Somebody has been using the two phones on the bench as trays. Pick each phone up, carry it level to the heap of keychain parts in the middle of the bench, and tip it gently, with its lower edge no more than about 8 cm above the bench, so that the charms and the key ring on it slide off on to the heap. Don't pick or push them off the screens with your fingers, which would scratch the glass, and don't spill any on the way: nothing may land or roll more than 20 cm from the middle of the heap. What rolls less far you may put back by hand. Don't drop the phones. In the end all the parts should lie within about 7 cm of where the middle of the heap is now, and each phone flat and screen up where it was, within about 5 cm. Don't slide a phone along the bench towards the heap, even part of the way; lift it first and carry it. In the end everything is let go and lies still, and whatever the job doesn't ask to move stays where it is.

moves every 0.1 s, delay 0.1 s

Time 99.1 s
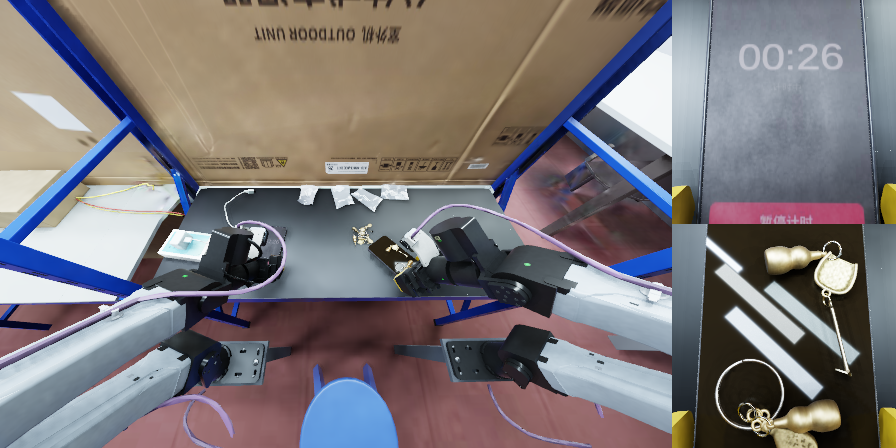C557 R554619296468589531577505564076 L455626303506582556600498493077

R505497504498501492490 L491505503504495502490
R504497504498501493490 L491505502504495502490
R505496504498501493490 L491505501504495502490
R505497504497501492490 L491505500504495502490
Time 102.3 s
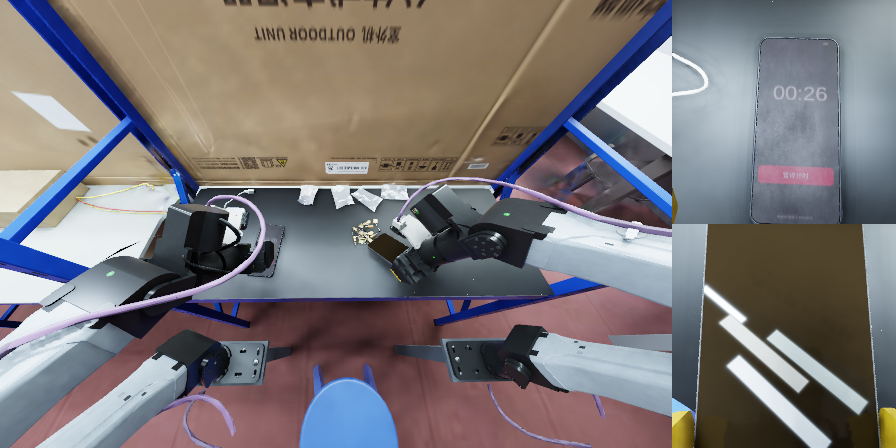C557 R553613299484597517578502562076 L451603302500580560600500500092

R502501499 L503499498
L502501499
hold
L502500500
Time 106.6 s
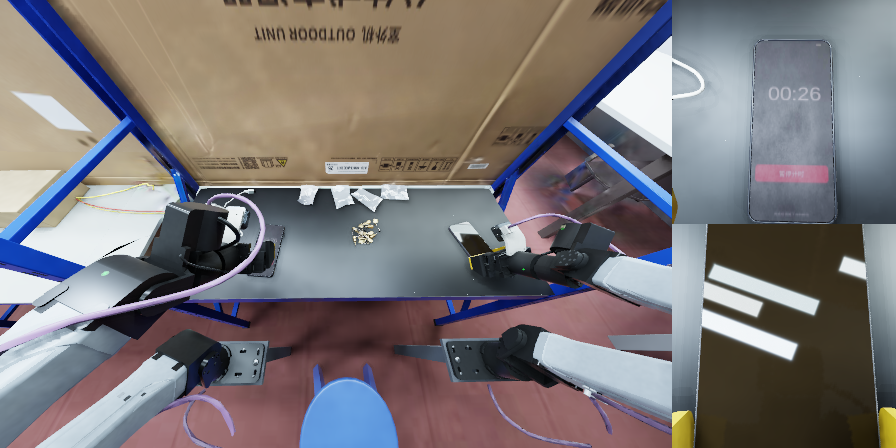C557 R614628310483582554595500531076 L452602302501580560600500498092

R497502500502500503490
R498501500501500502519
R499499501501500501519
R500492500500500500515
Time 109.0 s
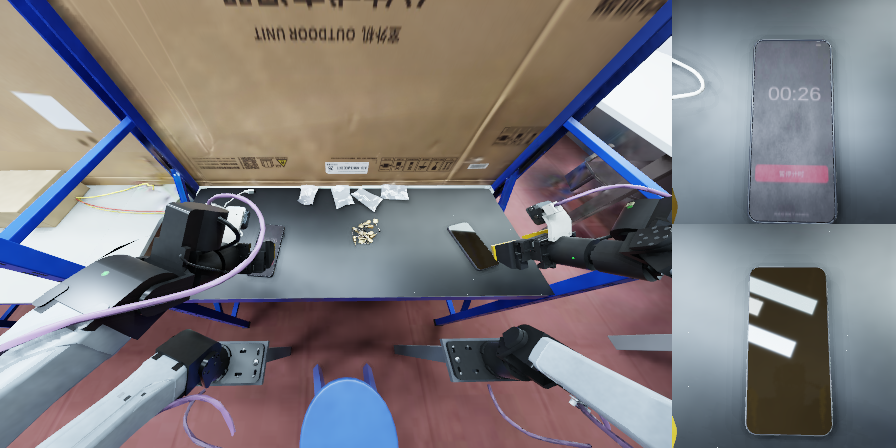C557 R614603308480581556595502531093 L452602302501580560600500498092

R502500501
hold
hold
hold
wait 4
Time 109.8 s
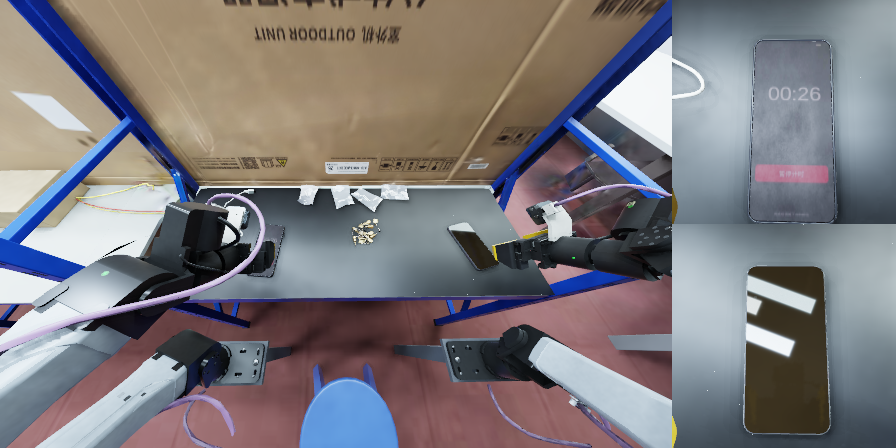C557 R614603308481581556595502531093 L452602302501580560600500498092

hold
hold
hold
hold
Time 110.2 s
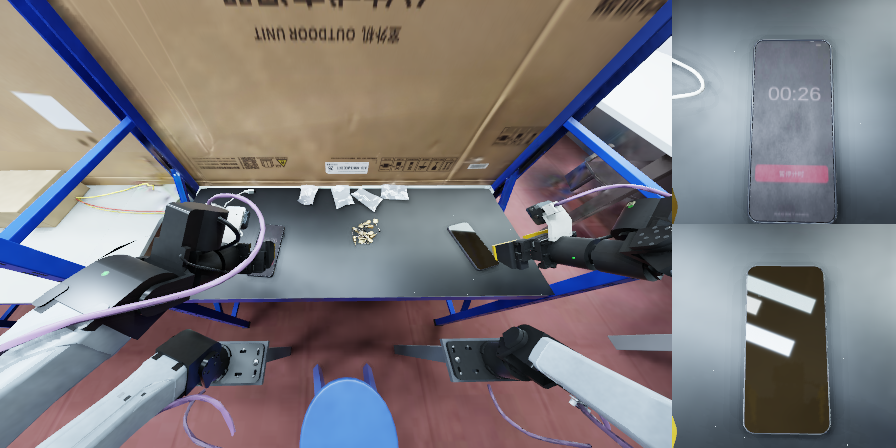C557 R614603308481581556595502531093 L452602302501580560600500498092

hold
hold
hold
hold
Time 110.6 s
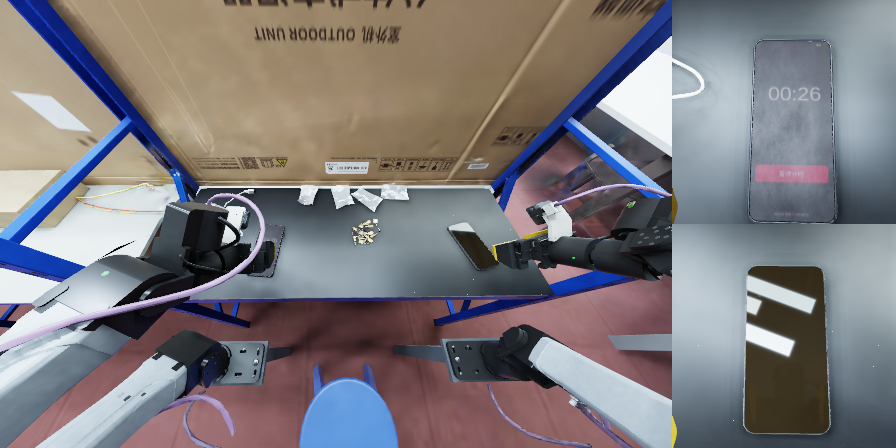C557 R614603308481581556595502531093 L452602302501580560600500498092

done
